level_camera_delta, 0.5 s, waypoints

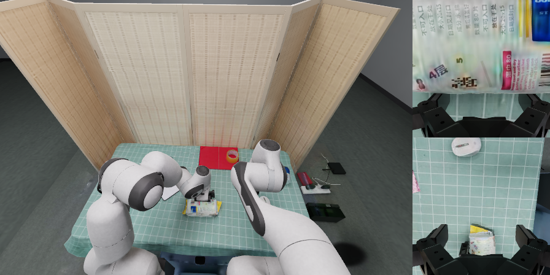R 217 756 385, -2 100 1, -6 1 -100, 85. L -18 1041 457, 0 100 0, -100 0 3, 85. Camera 1063, 0 72 70, 100 0 0

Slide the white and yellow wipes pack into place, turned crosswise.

R490504506 L471477526500475499500
